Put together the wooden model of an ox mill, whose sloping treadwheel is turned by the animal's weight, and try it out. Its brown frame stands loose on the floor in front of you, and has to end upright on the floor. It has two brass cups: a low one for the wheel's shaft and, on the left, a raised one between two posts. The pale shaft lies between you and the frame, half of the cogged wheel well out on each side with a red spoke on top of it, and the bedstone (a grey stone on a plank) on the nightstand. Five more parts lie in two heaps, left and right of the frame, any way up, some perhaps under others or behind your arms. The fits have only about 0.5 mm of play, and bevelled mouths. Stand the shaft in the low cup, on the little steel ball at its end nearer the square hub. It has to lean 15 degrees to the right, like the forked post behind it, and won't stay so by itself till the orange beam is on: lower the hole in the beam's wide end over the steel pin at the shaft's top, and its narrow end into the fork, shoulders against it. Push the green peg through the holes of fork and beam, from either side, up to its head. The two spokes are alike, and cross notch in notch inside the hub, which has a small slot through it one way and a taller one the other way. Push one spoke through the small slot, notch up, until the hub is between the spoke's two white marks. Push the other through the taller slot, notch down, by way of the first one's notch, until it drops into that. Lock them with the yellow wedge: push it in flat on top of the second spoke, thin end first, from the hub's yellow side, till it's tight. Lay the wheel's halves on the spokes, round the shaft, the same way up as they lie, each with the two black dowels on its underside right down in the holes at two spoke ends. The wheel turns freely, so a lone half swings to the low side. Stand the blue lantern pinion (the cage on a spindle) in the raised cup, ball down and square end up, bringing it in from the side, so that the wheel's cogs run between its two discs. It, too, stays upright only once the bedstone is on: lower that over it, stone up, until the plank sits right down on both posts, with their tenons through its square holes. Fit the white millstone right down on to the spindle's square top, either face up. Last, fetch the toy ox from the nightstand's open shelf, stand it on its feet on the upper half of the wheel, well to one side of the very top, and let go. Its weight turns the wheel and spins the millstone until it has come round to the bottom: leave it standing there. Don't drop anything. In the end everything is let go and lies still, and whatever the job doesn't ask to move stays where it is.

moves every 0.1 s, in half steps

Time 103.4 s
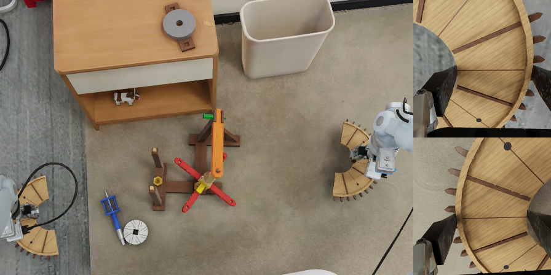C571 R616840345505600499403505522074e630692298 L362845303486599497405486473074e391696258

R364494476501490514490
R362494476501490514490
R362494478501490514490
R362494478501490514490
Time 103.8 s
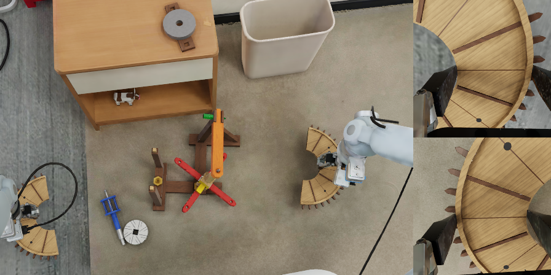C571 R590840340496600500401496516074e628692300 L362845303486599497405486473074e391696258

R364494476501490514490
R367494472501490514490e482526509
R367496470502490513490e480532509
R365496472501492514490
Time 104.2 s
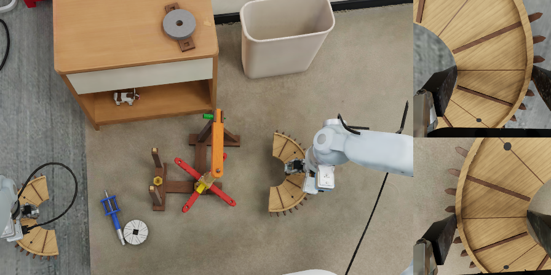C571 R564839336487599501401487509074e623696303 L362845303486599497405486473074e391696258

R361494471500490514490
R372496479502488513490
R375498486504484511490
R389500499505478509490
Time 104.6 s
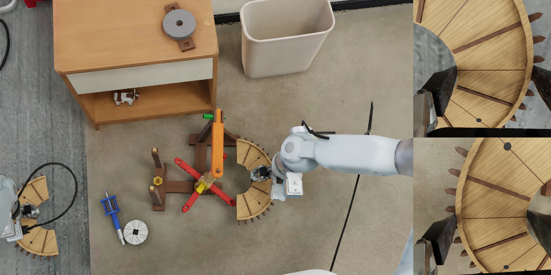C571 R538838332479598501402479499074e613701308 L362845303486599497405486473074e391696258

R399502510505474507490e444532520
R423504523506478503490e451528516
R433504521506482501490
R455502514504490499490
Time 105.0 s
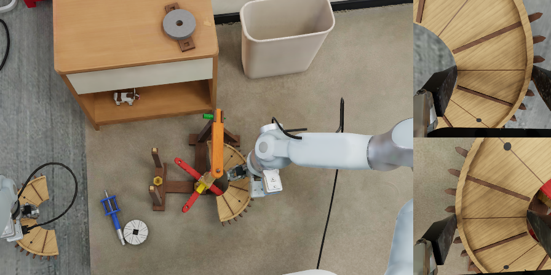C571 R522839335477597501404478483074e603705312 L362845303486599497405486473074e391696258

R468500507
R487500504
R496500501
hold
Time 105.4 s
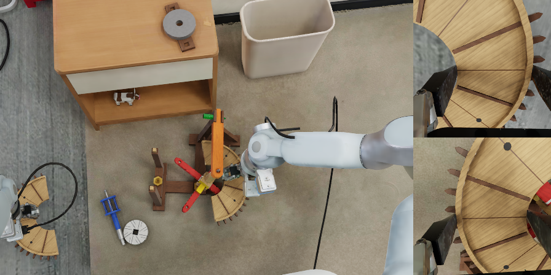C571 R520839335478597502404478482074e600706313 L362845303486599497405486473074e391696258

hold
R495502505501500504490
R493506507
R497508506
R497506504
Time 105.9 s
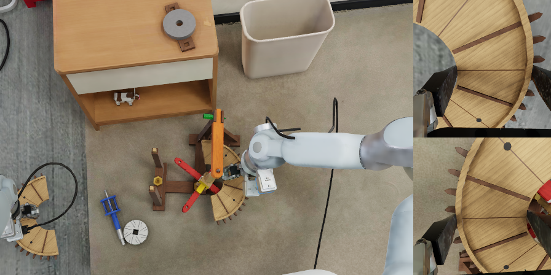C571 R520840336476597502404477482074e600707313 L362845303486599497405486473074e391696258

R494506501
R495506503
R495506503
R496506501
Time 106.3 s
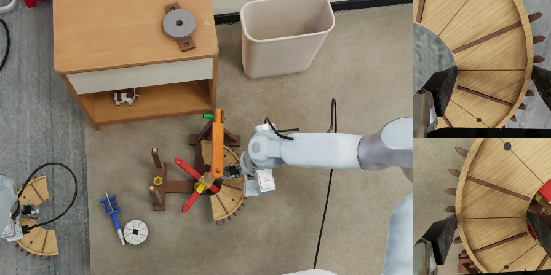C571 R519841336476597502404477482074e600707313 L362845303486599497405486473074e391696258

R496506499
R496506501
R496508501
R496508501
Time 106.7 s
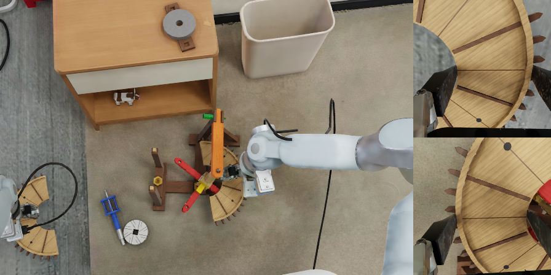C571 R518843336476597502404477482074e599708313 L362845303486599497405486473074e391696258

R496508501
R496506501
R498504502
R500500500
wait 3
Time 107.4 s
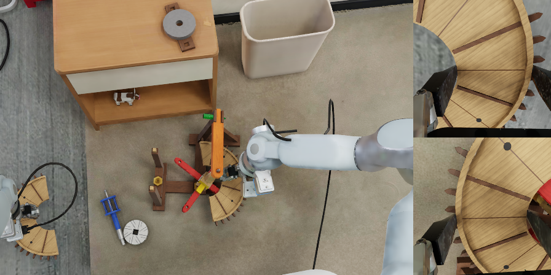C571 R518843336476597502404477482074e598709313 L362845303486599497405486473074e391696258

R500500500500500500514 L514490502
R500500500500500500512 L525478507500502502490
R504498499500500500510 L555456512500504500490
R508496499 L576440518500506500490
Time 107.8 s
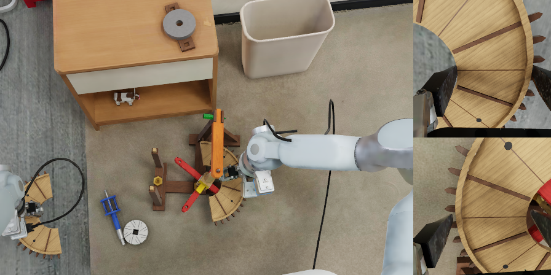C571 R518843335476597502404477482085e599708312 L367839304484599496405483474074e390691257

R523486498 L597426525500508498490e489436494
R535478498 L609416527500508498490e494434499
R547464500502498500500 L607412525500510500490
R553454501 L608414523500510500490
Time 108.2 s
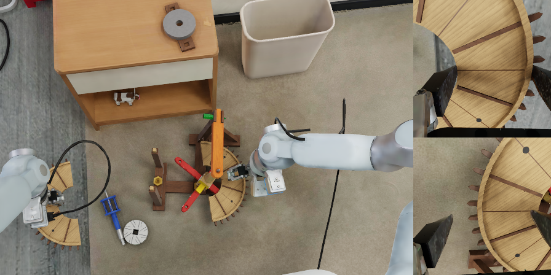C571 R525839335476597503404477482085e605705311 L384824309483598497404482478074e388680256

R542432514511494506515 L608414523500508500490
R530418528521488510515 L607412527502508500490
R507400540530484513511 L607412529502510500490e518446524
R489390551536480516500e568460461 L607412529502510500490e525442533
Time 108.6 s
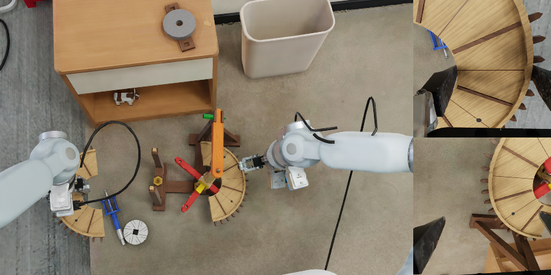C571 R532824342470594515408475471099e619695306 L405807313482598497403482482074e390671258

R480384553537478519500e565466457 L605424529502512502490
R480382557539480519500 L607438525499512504490
R479382559539480519500 L619460527500510502490
R477384561538478517500 L624478534502510502490
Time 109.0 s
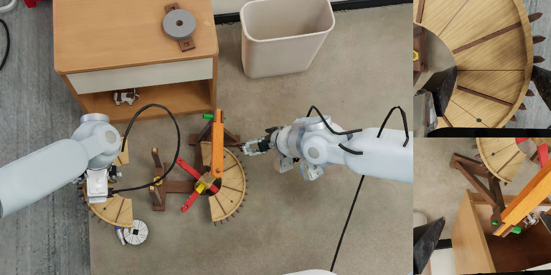C571 R527798356452580536419475447099e631687298 L430794320479598499403479489074e400663270

R472390564530480511500 L625494530500512502490
R465392569525480508500e510484492 L629502529500512502490
R454396575520478503500e492486511 L628506533501510504490
R453404583514480499500 L628506533499510504490
